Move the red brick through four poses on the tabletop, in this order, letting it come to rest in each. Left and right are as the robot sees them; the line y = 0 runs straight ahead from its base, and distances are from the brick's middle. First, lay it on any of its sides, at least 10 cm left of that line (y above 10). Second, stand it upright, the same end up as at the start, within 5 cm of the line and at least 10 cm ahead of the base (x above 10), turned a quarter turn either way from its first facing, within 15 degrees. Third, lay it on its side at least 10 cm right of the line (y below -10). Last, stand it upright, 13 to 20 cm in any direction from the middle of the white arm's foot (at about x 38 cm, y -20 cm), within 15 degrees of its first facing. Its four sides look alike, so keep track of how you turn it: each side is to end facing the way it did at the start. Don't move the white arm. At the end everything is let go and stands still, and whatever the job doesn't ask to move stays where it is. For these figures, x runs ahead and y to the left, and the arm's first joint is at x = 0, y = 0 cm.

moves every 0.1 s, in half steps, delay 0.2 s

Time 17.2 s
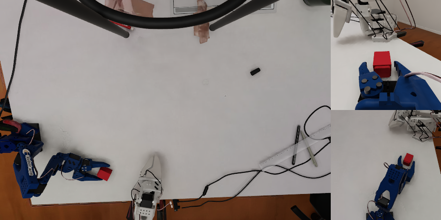C606 R448685139583524450449500414050

R503500506499498496500
R504498507496496493492
R507494510494496489492
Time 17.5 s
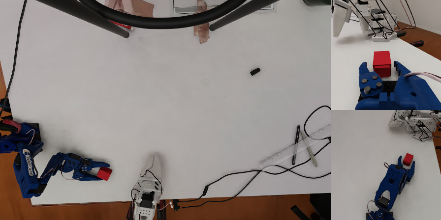C606 R447686139583524450449500414050

R506496508496496493482
R503500506499498499486
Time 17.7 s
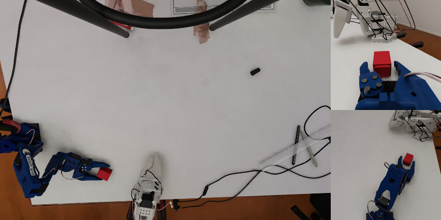C606 R448685139584520450449500414044

R503494506500498500461
R503486506499498499468
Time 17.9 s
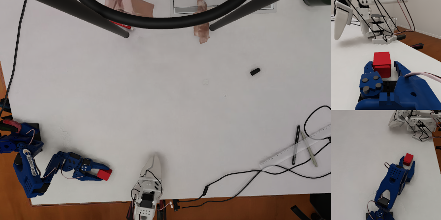C606 R448685139584519450449500414036

R501480507508498503471
R499476507516500507471
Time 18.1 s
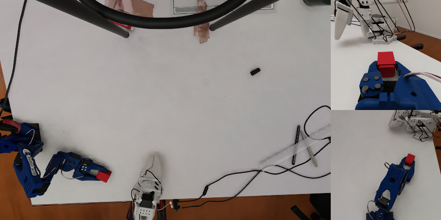C606 R448683139585516450449500414030

R497484508528502514471
R496490507541506518490
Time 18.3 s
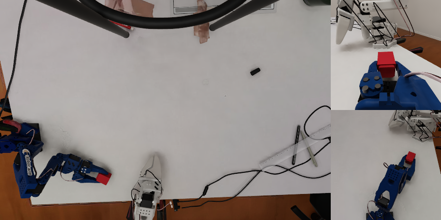C606 R448680139584520450449501414030

R496498507551510523490
R494504508557514525490
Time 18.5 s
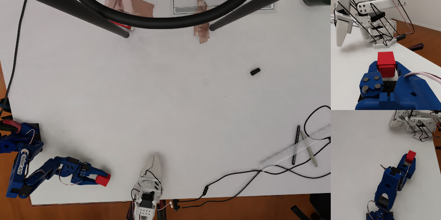C606 R448679139581532452447510416029

R494504508564522530490
R499498507564528530490
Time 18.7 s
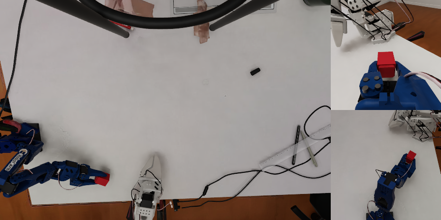C606 R446681140574552457440521423029

R499498507559532534490
R500498508558536538490
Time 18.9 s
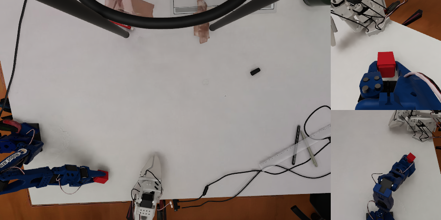C606 R446681140562570464429530437029

R501498507554540540490
R499504507548542542490
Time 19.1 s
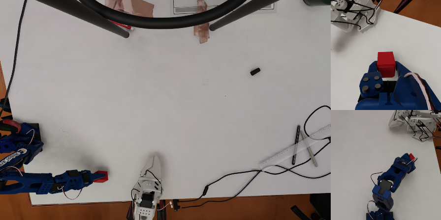C606 R446680140547584472417532454029

R499506507541540541490
R497508506534538540490
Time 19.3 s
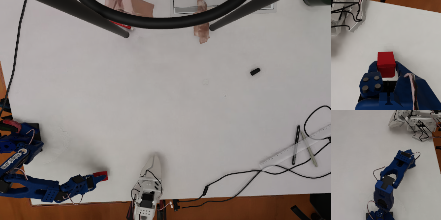C606 R445681141529594483407524473029

R499508507527534535490
R500510506520530531490
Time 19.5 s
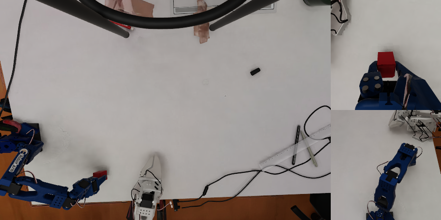C606 R444682141513599493401512490029

R500508506514520523490
R500504506507512516490
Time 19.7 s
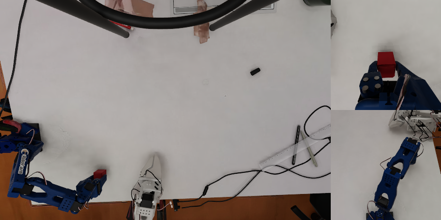C606 R444683141501600500400501501029

R500502506504504507490
R501500504
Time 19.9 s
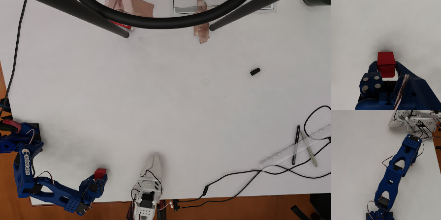C606 R444683141496600502400496505029

R500500506
R500500506
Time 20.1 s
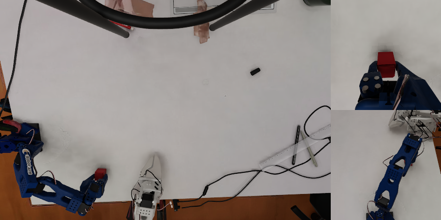C606 R444683141495600503400495506029

R499500507
R500500506
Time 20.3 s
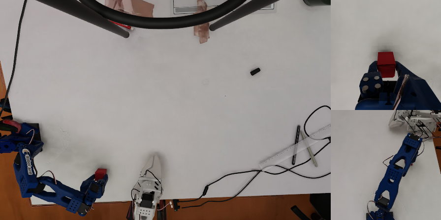C606 R444683141495600503400495506029

hold
hold
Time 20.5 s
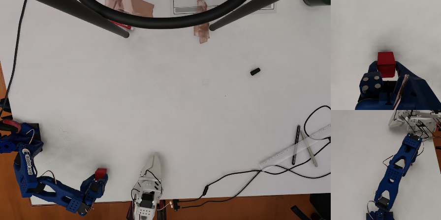C606 R444683142495600503400494506029

hold
R499506501
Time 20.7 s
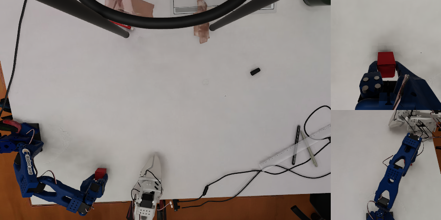C606 R444683142494600503400494506029

R500510500
R500512500
R500512500
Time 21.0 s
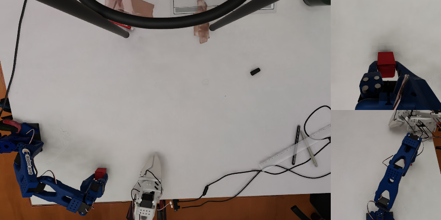C606 R444683142494600503400494506029

R500510500
R501504499
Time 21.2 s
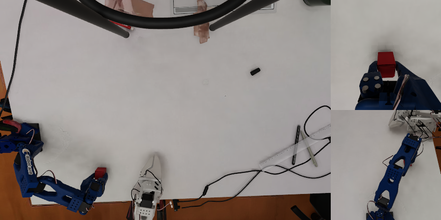C606 R444685142493600504400493506029

R493504501500502500521
R484502501499504499521
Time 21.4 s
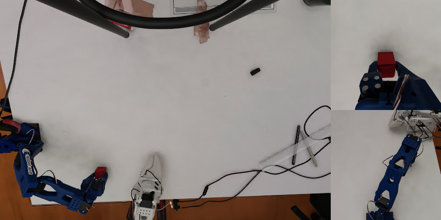C606 R444685142493600504400493506029

R489504500500504500519
R497502497500502500506
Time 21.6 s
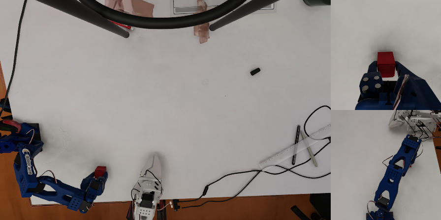C606 R442686143492600504401492506044

hold
hold
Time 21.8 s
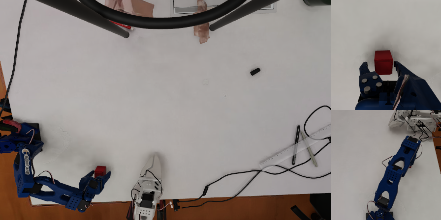C606 R442686143492600504401492506049

hold
R500490497
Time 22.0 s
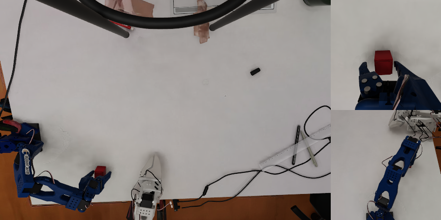C606 R442686143492600504401492507049

R500482497
R501464499497500494500
R500450500496500493500
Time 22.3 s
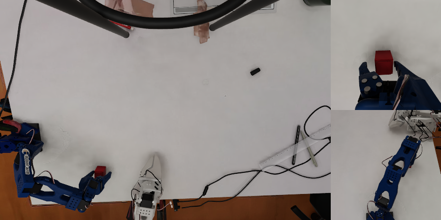C606 R442685143493600504400492507049

R489442506494500492500
R477442511494500492500
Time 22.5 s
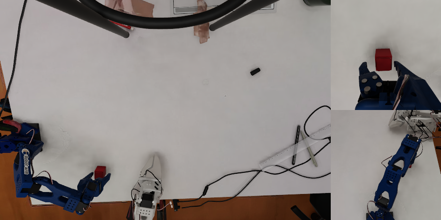C606 R442680143495600503400495507049

R466452517493500487500
R463462520490500482500
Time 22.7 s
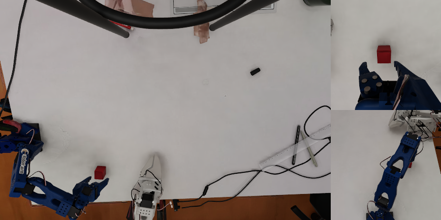C606 R442674143500600500400500507049

R470480516490500484500
R477492511494500489500
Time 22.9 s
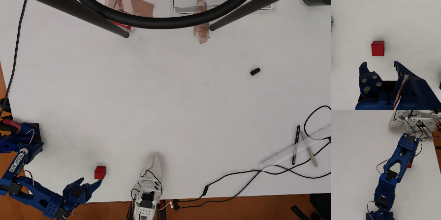C606 R437668146506600497400506507049

R489500506
hold
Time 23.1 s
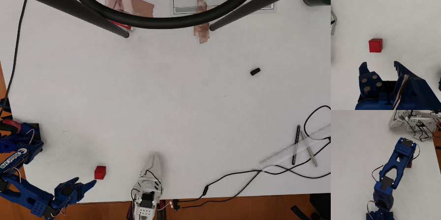C606 R434667147510599494401510506049

hold
hold
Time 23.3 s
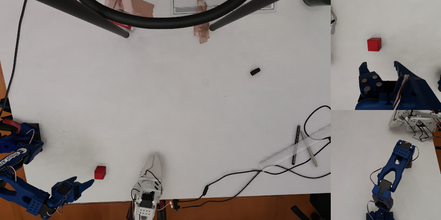C606 R434667148511599494401511506049

hold
hold
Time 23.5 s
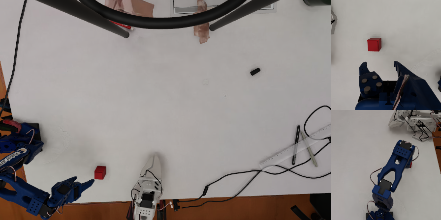C606 R434667148511599494401511506049

hold
hold
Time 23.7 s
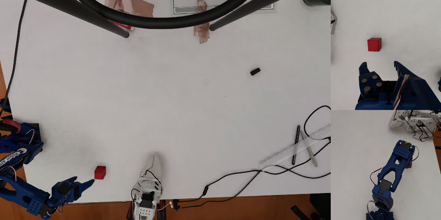C606 R434667148511599494401511506049

hold
hold
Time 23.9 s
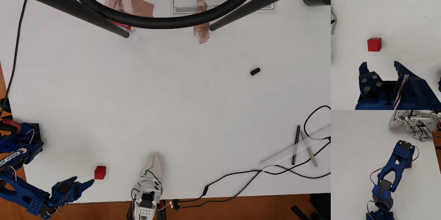C606 R434667148511599494401511506049

hold
hold
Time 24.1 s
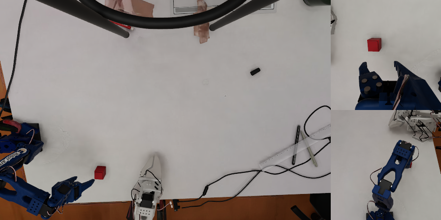C606 R434667148511599494401511506049

hold
hold
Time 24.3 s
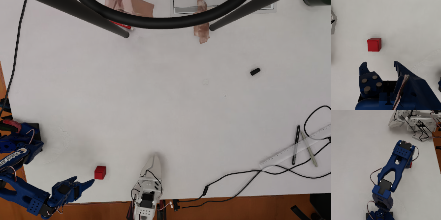C606 R434667148511599494401511506049

done
